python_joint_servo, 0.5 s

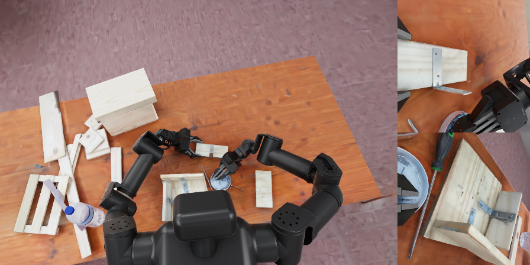R joints -53 -51 84 -94 -25 -11 64, 296 -81 29, -44 67 -61, 84 55 0, 9. L joints -33 22 -42 -75 1 7 -72, 440 -9 18, -15 -81 -57, -98 19 -1, 64. Camera -10 0 1226, 41 -1 -91, -7 -100 -2
right.servo_j([-0.921, -0.898, 1.473, -1.642, -0.432, -0.195, 1.111])
right.gripper.move(0.009)
left.servo_j([-0.583, 0.384, -0.724, -1.301, 0.018, 0.125, -1.254])
left.gripper.move(0.064)

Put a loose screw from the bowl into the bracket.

right.servo_j([-0.908, -0.883, 1.480, -1.631, -0.423, -0.200, 1.097])
left.gripper.move(0.024)
